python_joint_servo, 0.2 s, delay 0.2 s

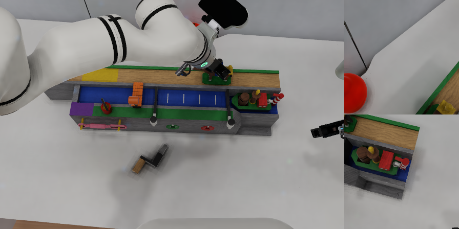R joints 65 43 -165 -105 91 44 35, 342 -275 171, 20 7 -98, 33 -94 0, 39. L joints -85 -95 150 52 95 44 -193, 486 -44 164, 35 -33 -87, -69 -72 0, 29. Camera 112 40 771, 38 2 -93, 6 -100 0
right.servo_j([1.134, 0.755, -2.883, -1.830, 1.589, 0.760, 0.604])
right.gripper.move(0.039)
left.servo_j([-1.478, -1.664, 2.614, 0.915, 1.664, 0.760, -3.369])
left.gripper.move(0.029)

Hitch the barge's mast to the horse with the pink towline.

left.servo_j([-1.479, -1.587, 2.617, 1.032, 1.680, 0.785, -3.439])
left.gripper.move(0.030)
